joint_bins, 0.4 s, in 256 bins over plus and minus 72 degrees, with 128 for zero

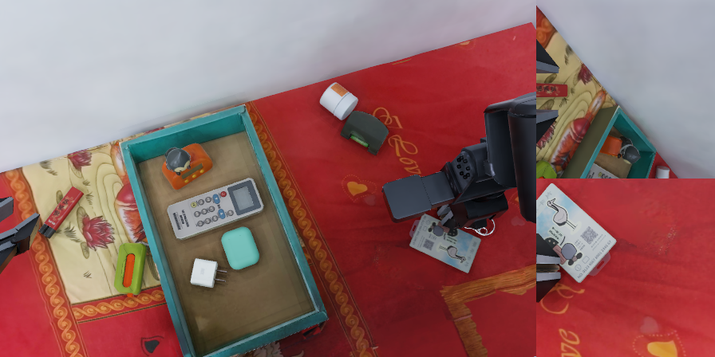R joints -69 -63 107 -121 -17 57 34, 308 -283 17, 0 0 -100, 100 -4 0, 9. L joints -17 71 -45 -97 50 5 -22, 455 282 103, 55 -61 -57, -75 -66 0, 36. Camera 145 44 840, 34 -11 -94, -30 -95 0

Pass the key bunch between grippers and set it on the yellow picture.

131 115 113 114 106 132 110 0 139 133 126 92 132 136 177 115
